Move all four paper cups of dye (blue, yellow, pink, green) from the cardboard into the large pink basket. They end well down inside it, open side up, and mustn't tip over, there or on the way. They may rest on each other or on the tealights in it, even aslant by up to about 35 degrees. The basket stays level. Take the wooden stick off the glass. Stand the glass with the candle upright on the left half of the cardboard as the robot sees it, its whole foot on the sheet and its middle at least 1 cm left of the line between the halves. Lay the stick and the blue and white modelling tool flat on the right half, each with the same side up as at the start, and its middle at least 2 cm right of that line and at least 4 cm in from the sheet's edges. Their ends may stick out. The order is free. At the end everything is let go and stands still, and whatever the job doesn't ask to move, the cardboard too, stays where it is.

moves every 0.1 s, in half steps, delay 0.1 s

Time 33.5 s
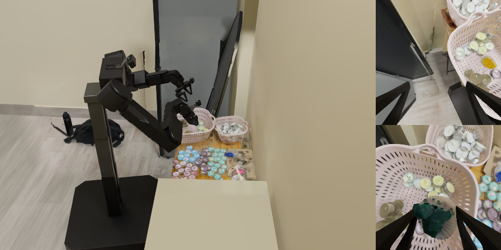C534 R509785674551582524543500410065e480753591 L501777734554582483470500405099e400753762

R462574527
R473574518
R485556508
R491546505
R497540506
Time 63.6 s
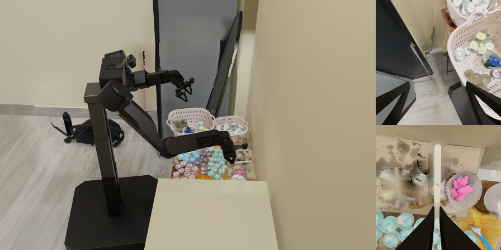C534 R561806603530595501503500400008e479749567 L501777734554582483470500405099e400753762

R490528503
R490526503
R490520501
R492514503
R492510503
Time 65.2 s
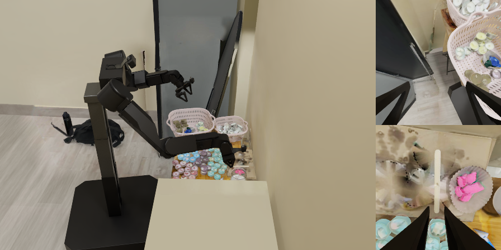C534 R560811603529596501503500400026e478750568 L501777734554582483470500405099e400753762

hold
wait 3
R502476500500498498500
R502452498
R509412483500498484518
R517384456500498474518
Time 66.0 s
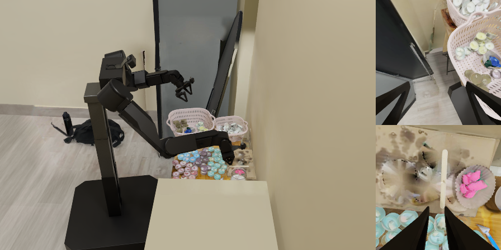C534 R559807606528596503504502400031e478750567 L501777734554582483470500405099e400753762

R518390430498498469523
R519408426500498472514
R515432425501498476518
R515442421501500480511
R514452415501502482516
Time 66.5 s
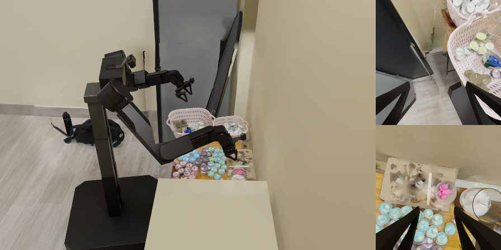C534 R562787594547588504509500400064e473747553 L501777734554582483470500405099e400753762

R517454413501502480511
R515462409501502480517
R514466407501502480512
R514478405501502482517
R513484413500502484511
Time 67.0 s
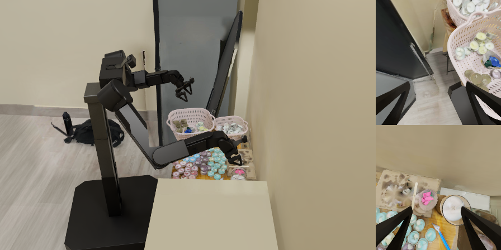C534 R566780579560579508511501401089e467745542 L501777734554582483470500405099e400753762

R508492430499504492506
R504514442498506498500
R503526454498506498500
R500532456498506500500e486512498
R500526460498506500500
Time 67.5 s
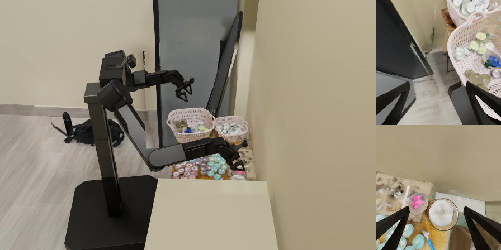C534 R567782571566575509513500401097e463744538 L501777734554582483470500405099e400753762

R505514466500508498500
R504512484
R504514486
R502518486
R500520484
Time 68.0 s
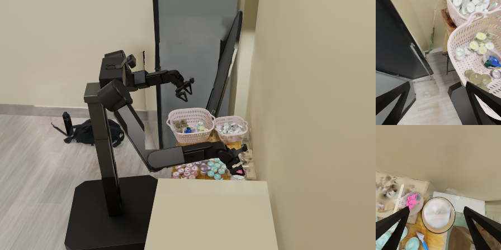C534 R567785568567574508512500401097e462746538 L501777734554582483470500405099e400753762

R500518486
R500510486
R502504486
R502502486
R502502486
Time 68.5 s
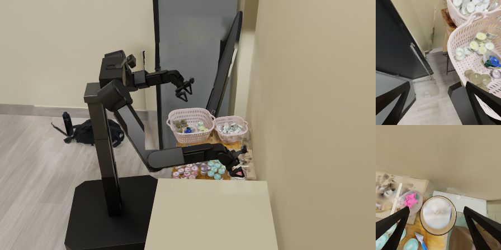C534 R567788568566574508512500401097e462746538 L501777734554582483470500405099e400753762

R502500486
R502502486
R501500490
R501500492
hold
hold
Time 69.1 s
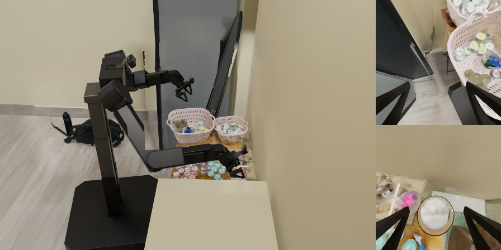C534 R567788566566574507510500401097e462747538 L501777734554582483470500405099e400753762

hold
hold
R500522502
R499538504
R493550505
R493546505
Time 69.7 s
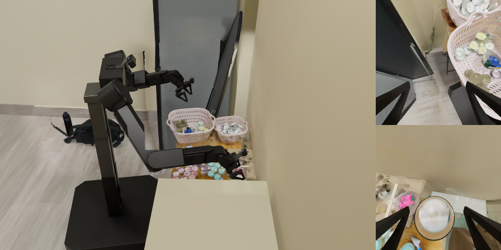C534 R568792566567574507510500400097e462747539 L501777734554582483470500405099e400753762

R497532504
R497526504
R497522506
R497524506
R495524507
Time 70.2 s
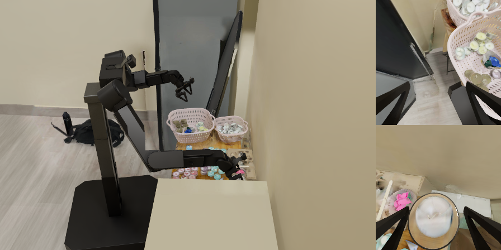C534 R568797566567574507509501400097e462749541 L501777734554582483470500405099e400753762

R495524507
R497524508
R497518508
R497512506
R497506508
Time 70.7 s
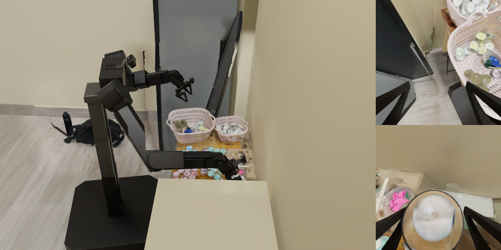C534 R567801566567574507509501400097e462750542 L501777734554582483470500405099e400753762

R497506506
R497506508
R497504508
R499504506
R499502504
hold
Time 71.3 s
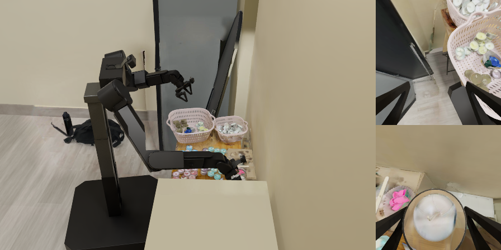C534 R567802567567574507510500400097e462750542 L501777734554582483470500405099e400753762

hold
hold
R500498500500500500491
R500498500500500500491
R500498500500500500482
R500498500500500500482
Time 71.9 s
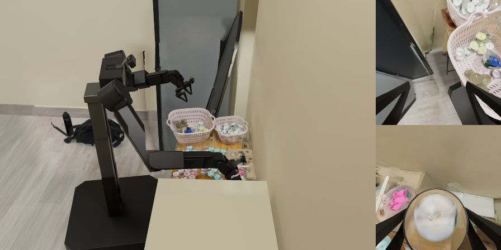C534 R567802567566574507510500401085e462750542 L501777734554582483470500405099e400753762

R502498500500498500482
R502498500500500500491
R500498498500500500491
R502498498500500500491
hold
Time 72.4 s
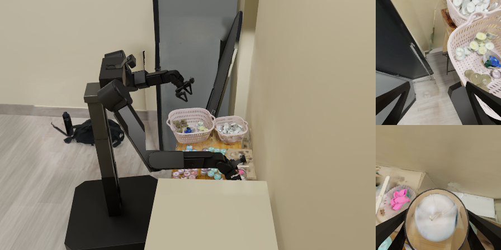C534 R567802567566574507510500401083e462750542 L501777734554582483470500405099e400753762

R501474494
R498454488
R503418496
R511388506499500492490
R519396537502498488490
R527412565502496486490
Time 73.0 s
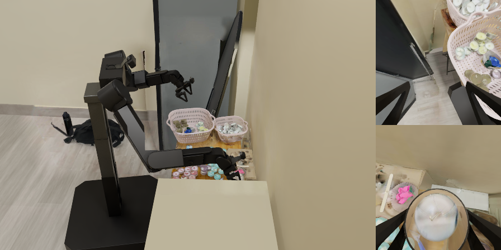C534 R564795567562579505509499400083e462749540 L501777734554582483470500405099e400753762

R527438581502496488490
R522460598505494493490
R517472604505494495490
R519468594503496492490
R522462588503496490490
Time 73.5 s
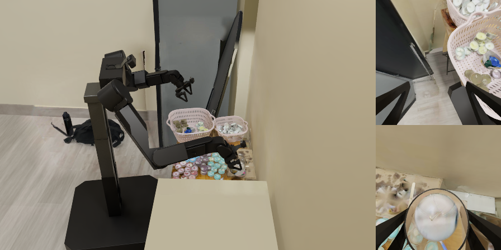C534 R567790585563578505509499400083e467751549 L501777734554582483470500405099e400753762

R521462590503496490490
R521466592503496492490e528512559
R519470590503498494490e525510562
R520474586505500495490
R522474574
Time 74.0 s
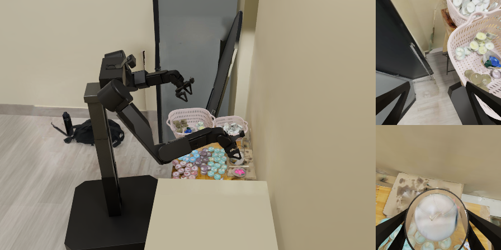C534 R568789604564576507511500401083e472754561 L501777734554582483470500405099e400753762

R522476574
R521478580
R518486582
R518492569
R516492541
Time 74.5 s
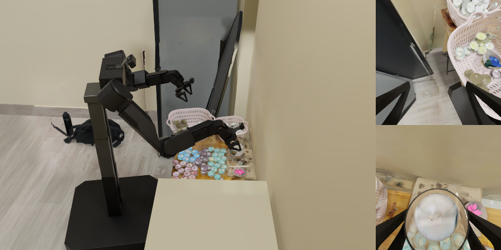C534 R571790623565576507511500401083e477754574 L501777734554582483470500405099e400753762

R513504520
R515506506
R513512508
R510510514
R506504513
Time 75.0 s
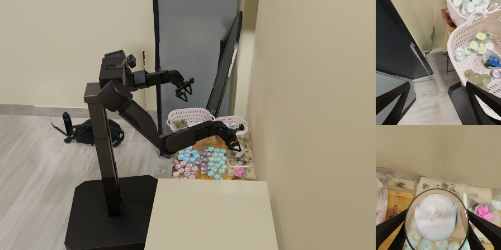C534 R572795625565575506510499400083e477755579 L501777734554582483470500405099e400753762

R507502509
R507502507
R505506507
R505504507
R503506507
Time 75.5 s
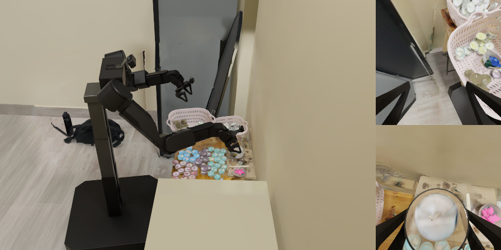C534 R572798626566575505510498401083e477755581 L501777734554582483470500405099e400753762

R503500507
R501496506
R503492508
R503492508
R503492508
R503492508
R503492507
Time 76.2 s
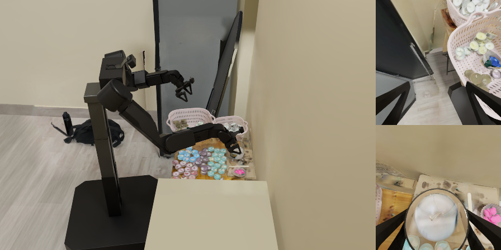C534 R572799626566575506510498401083e477755581 L501777734554582483470500405099e400753762

R504494503
R504494501
R502494500
R502496500
R502496500
R502496500
R502496500
R502496500
R502496500
R502496500
R502496500
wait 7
R502502500
R502508500
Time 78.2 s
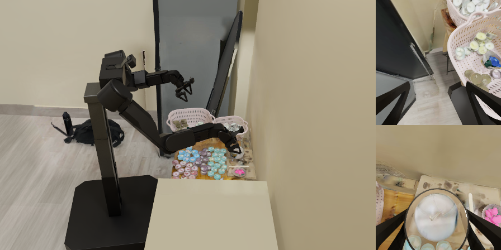C534 R572799627566575506510499401083e477755581 L501777734554582483470500405099e400753762

R500508500500500502518
R498510498499500504518
R496510497500500502514
R493520495
R487528492497502506500
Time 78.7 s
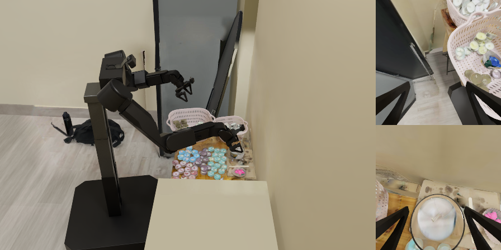C534 R574796628568573508511500401099e478755581 L501777734554582483470500405099e400753762

R487528492497502506500
R488524496
R490522497
R490520497
R492514497
R496506497
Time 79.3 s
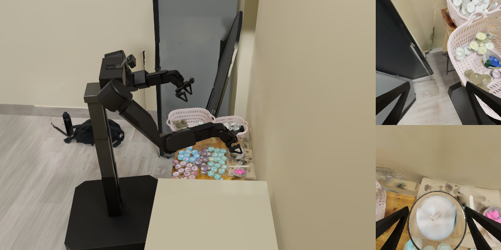C534 R573798627567574507511500401099e478755582 L501777734554582483470500405099e400753762

hold
hold
R500480500
R500458500
R505416497500492498500
R510382489499484496500
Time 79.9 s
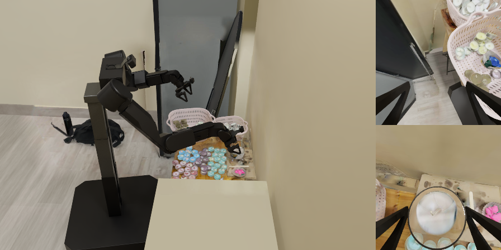C534 R570796628562578508511501401099e478754579 L501777734554582483470500405099e400753762

R519388456497476493500
R523402441497472493500
R515446423496478497500
R510474419498482500500
R508490418498484500500
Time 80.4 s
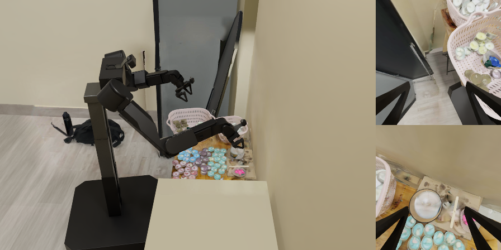C534 R571784619558579519532500405099e479749566 L501777734554582483470500405099e400753762

R510498415498486500500
R511512413496486501496
R511522409495486503500
R511524411495484505500
R513522409495486503500
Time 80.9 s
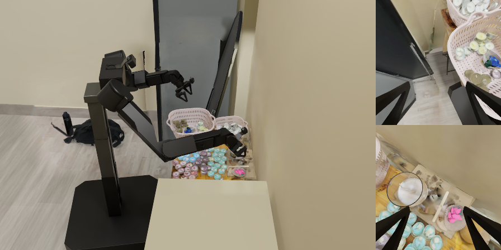C534 R570789605550581530550501413095e477745555 L501777734554582483470500405099e400753762

R512530417495488503500e505474479
R506538428493490505500
R508526447
R511514463
R509510477
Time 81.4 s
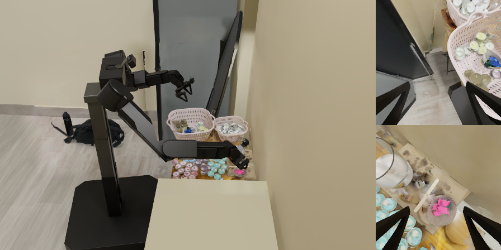C534 R570798593544583533558502419095e477741552 L501777734554582483470500405099e400753762

R505518479498498498500
R505516482
R505514482
R507500493
R506496499
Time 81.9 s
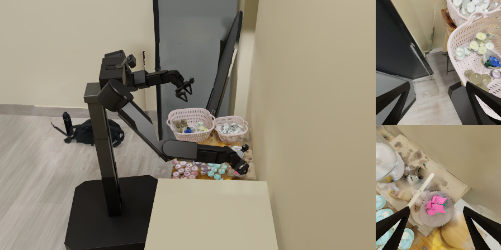C534 R570804589544583533558501419095e478741552 L501777734554582483470500405099e400753762

R506500501
R506506501
R504508503
R504502503
R506496503
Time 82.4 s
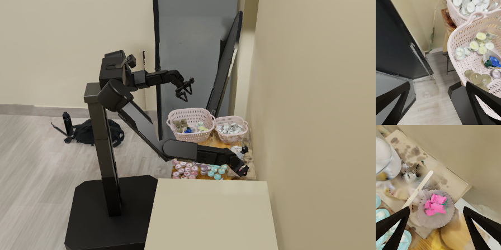C534 R569806589545583533558501419095e478741553 L501777734554582483470500405099e400753762

R506494501
R506494503
R507490505
R507490505
R508490503
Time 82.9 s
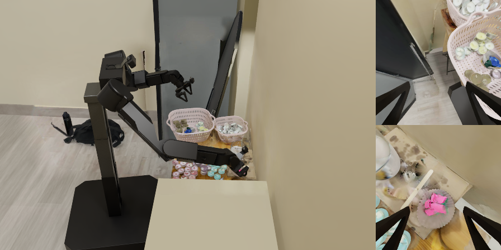C534 R569807589544583533558501419095e478741553 L501777734554582483470500405099e400753762

R506492501
hold
hold
hold
R498510500
R498518498
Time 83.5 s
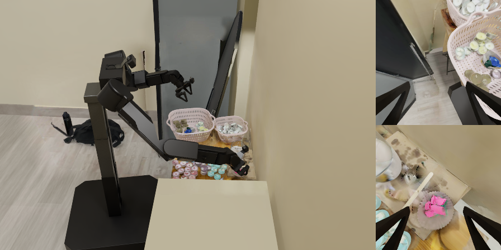C534 R570806589545583533559500419095e479740553 L501777734554582483470500405099e400753762

R496522499
R498518498
R500510500
R500510498
R500512500
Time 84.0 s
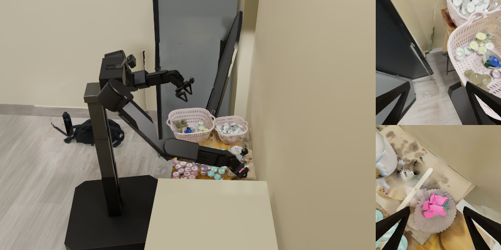C534 R570810589545583533559500419095e479741555 L501777734554582483470500405099e400753762

R498514500
R498508500
hold
hold
hold
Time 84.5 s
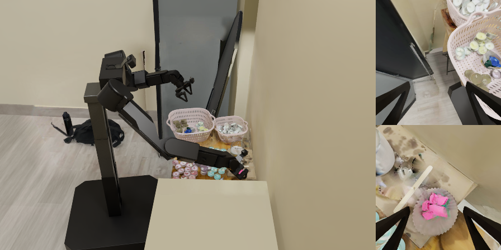C534 R570812589545583533559500419095e480741555 L501777734554582483470500405099e400753762

R500500500500500500494
R500500500500500500494
R500500500500500500488
R500500500500500500488
R500500500500500500488
R500500500500500500488
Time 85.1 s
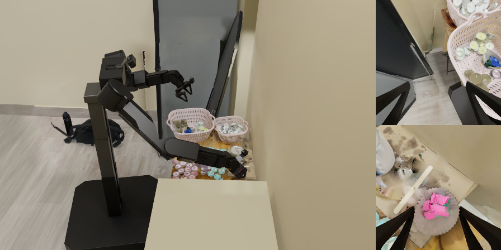C534 R569812589545583533559500419077e480741555 L501777734554582483470500405099e400753762

R500500500500500500488
R500500500500500500488
R500500500500500500494
R500476500500500500494
R500454502500500500494
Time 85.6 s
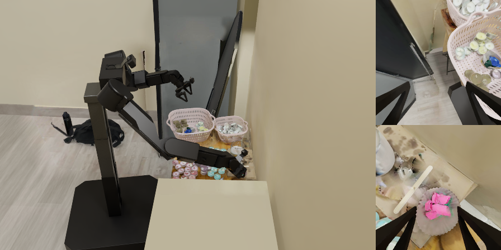C534 R569811589544584532559500419071e479741555 L501777734554582483470500405099e400753762

R494420515503500496504
R486400516
R469416532503500494500
R463436549503500494500
R455456562505498495500
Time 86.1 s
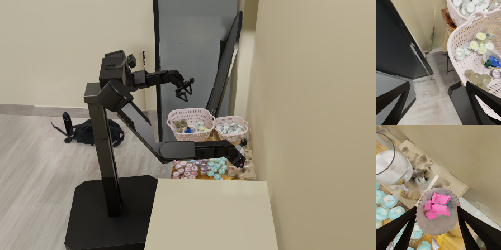C534 R566796594544585530557499418071e474743549 L501777734554582483470500405099e400753762

R451466560505498495500
R451470560505498497500
R453470562
R454468566505498497500
R451470572505498497500
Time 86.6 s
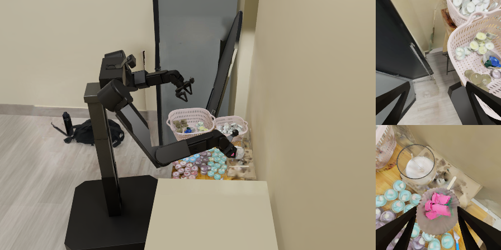C534 R556790606545584529555499417071e469749549 L501777734554582483470500405099e400753762

R449472573505496497500
R447472569505496497500e480538525
R447474569e482536528
R447474571506498499500
R450472565
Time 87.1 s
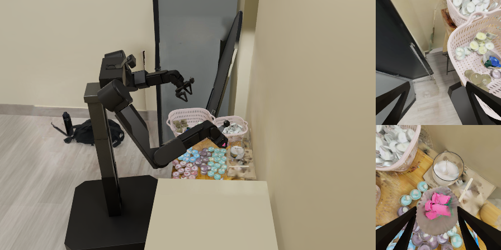C534 R545785622546584529554499416071e466756555 L501777734554582483470500405099e400753762

R448474567505498497500
R441482572
R439484572
R442484568502498500500
R444482569
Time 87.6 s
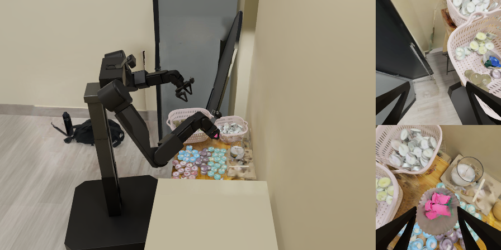C534 R536780634547584528553499415071e465761562 L501777734554582483470500405099e400753762

R439490574504496501500e504510531
R439494570e506506529
R444494563
R448490567
R443496571504498499500
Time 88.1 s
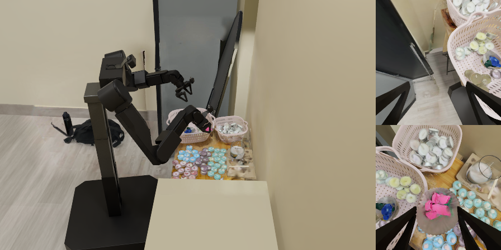C534 R525779649547584527552498415071e466763571 L501777734554582483470500405099e400753762

R442504568
R438514566e496512540
R440516564e498508540
R445514561
R446512563504500501500
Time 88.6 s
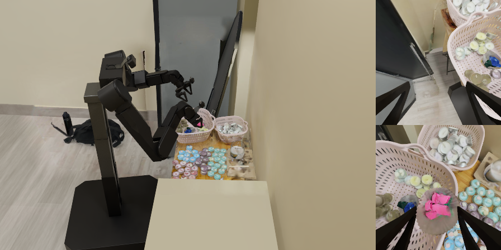C534 R514781664548583528552498415071e465767582 L501777734554582483470500405099e400753762

R445524561
R444540554499500506500
R455554542e481514534
R465560535e482512524
R473550516497500506500
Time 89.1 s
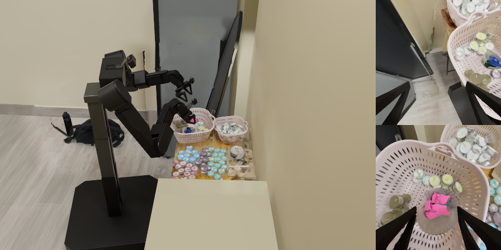C534 R505786677550581529552499414071e462770594 L501777734554582483470500405099e400753762

R481548505499500508500
R487544504
R488546498
R486542498499502506500
R488534500
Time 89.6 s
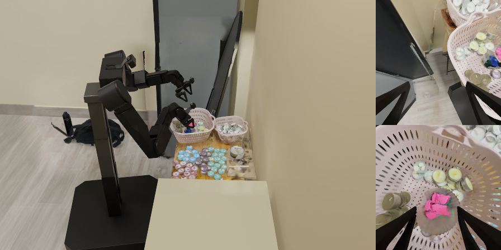C534 R503794679549582529552499414071e459772595 L501777734554582483470500405099e400753762

R488530500e500500498
R488526500e503498496
R495524495
R503520490
R501522490
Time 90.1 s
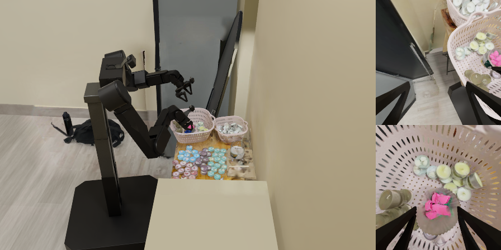C534 R501799681548582530552500415071e459772595 L501777734554582483470500405099e400753762

R499518490
R497512490
R497510492
R497508492
R497510492
R497510492
R497508492
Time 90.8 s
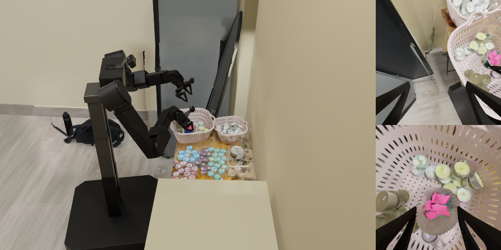C534 R501800681548583529552500414071e458772595 L501777734554582483470500405099e400753762

R499508492
R499508492
R499504494
R501502496
hold
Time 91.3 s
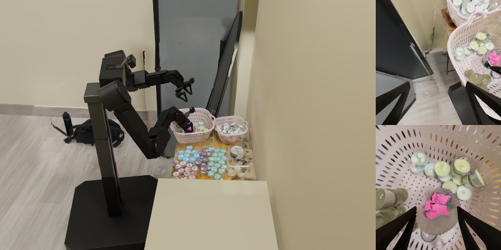C534 R501801680548583529552500414071e458772594 L501777734554582483470500405099e400753762

hold
hold
R500500500500500500524
R500500500500500500524
R500500500500500500517
hold
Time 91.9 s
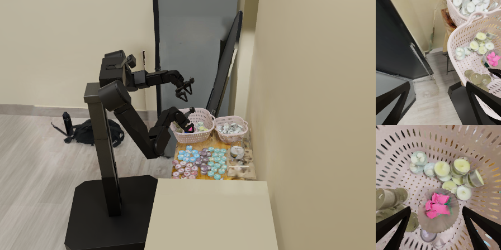C534 R501801680548583529552500414093e458772594 L501777734554582483470500405099e400753762

hold
hold
R500478500
R500456500
R509412493503494496495
R518378486505488493495
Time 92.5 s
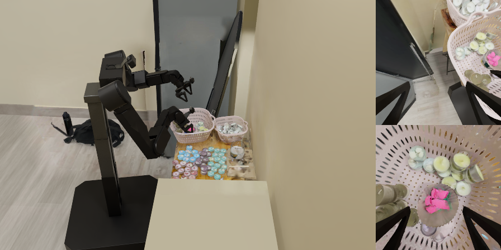C534 R499800678544586527551501414093e459772593 L501777734554582483470500405099e400753762

R531384468506486489492
R529412456505486491500
R525446441503490496494
R527458437503492496500e531462424
R529466438503492494495e528458421
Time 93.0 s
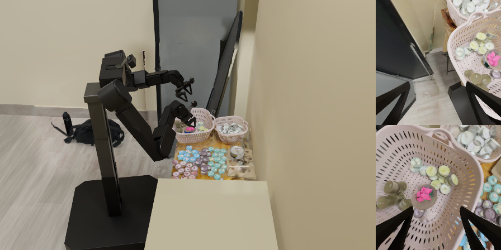C534 R503784667541586531560501420082e467765581 L501777734554582483470500405099e400753762

R534468434501492490500
R521480436503490496495
R523480437503492496500
R528482431503494494495e501462423
R526484435503494496500e501458425
